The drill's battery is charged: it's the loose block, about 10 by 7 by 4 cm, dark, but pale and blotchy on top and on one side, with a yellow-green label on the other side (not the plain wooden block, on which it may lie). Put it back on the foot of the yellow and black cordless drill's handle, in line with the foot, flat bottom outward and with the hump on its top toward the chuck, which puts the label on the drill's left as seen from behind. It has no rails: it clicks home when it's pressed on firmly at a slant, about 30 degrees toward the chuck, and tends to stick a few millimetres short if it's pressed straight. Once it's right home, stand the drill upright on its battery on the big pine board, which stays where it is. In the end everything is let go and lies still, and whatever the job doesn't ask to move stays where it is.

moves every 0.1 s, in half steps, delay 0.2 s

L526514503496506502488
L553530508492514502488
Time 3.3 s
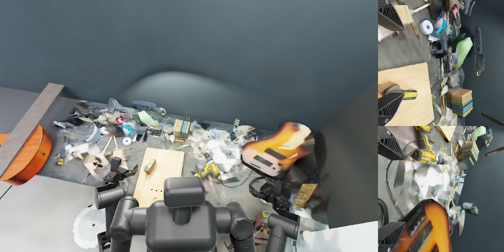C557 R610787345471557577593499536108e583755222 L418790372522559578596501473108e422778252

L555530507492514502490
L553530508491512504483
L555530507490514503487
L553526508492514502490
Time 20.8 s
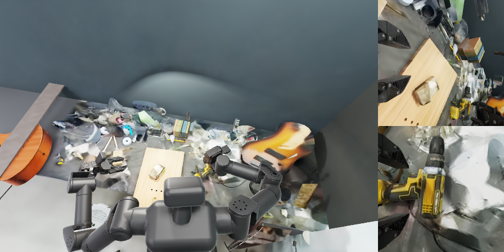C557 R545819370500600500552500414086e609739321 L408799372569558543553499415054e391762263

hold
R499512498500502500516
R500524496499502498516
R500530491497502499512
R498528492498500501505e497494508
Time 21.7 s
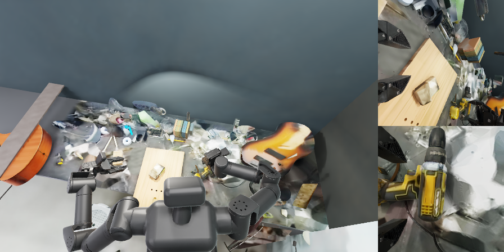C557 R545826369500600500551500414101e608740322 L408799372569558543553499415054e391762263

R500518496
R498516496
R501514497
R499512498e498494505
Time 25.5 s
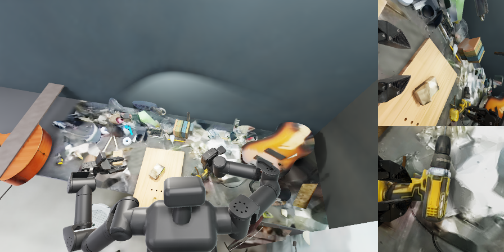C557 R541818368506600503567498425013e607735326 L408799372569558543553499415054e391762263

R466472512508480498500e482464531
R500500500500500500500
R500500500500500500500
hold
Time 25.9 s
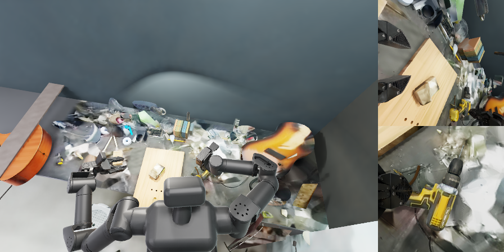C557 R536814368507600506576498435000e604731330 L408799372569558543553499415054e391762263

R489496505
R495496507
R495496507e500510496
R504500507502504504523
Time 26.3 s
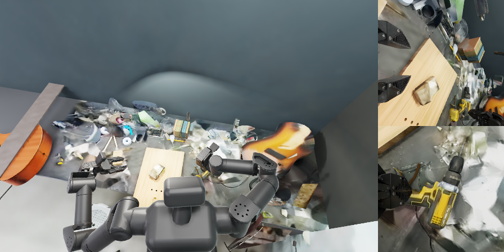C557 R536814367508600505576497435000e604730331 L408799372569558543553499415054e391762263

R509506509501510506523e510486497
R514508511500512504519e509478500
R515502513502510504530
R511504513502510504525
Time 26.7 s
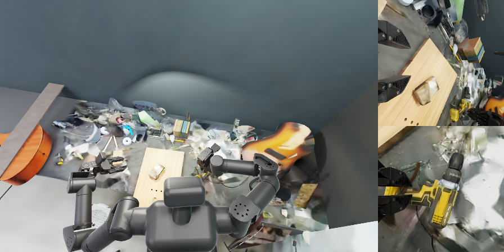C557 R538816367506600503573498431021e605730330 L408799372569558543553499415054e391762263

R510504511502510504518
R507504510503508505507
R507502510502506504525
R506502508502506504524
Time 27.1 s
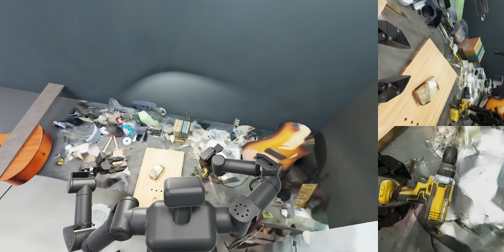C557 R540817368504600503568499427046e607730329 L408799372569558543553499415054e391762263

R504502509502506504518
R506502508502506504507
R505500511502506504500
R505500511502506504500
